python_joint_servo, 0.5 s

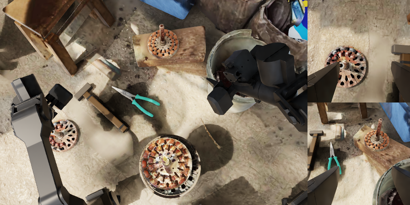R joints 36 95 112 -55 -9 -6, 349 -28 361, 54 58 -61, 73 -69 -1, 57. L joints 25 82 81 -63 -14 -25, 282 489 218, 28 39 -88, 81 -59 -1, 56. Camera 75 86 980, 30 8 -95, 2 -100 -8
right.servo_j([0.623, 1.662, 1.957, -0.963, -0.161, -0.109])
right.gripper.move(0.057)
left.servo_j([0.438, 1.438, 1.411, -1.101, -0.245, -0.443])
left.gripper.move(0.056)

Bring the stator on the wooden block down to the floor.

right.servo_j([0.628, 1.662, 1.953, -0.959, -0.161, -0.109])
left.servo_j([0.387, 1.490, 1.466, -1.076, -0.223, -0.409])
left.gripper.move(0.057)
